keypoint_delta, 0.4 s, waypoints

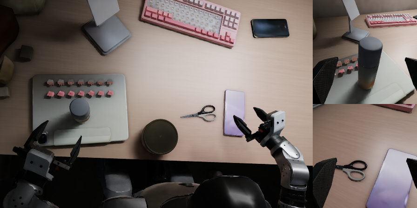R 459 745 103, -38 53 76, 92 18 34, 82. L -69 680 37, 41 26 87, 91 -5 -41, 82. Camera 884, 22 96 16, 97 -23 0

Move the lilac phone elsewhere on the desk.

R499557518544517532554525473
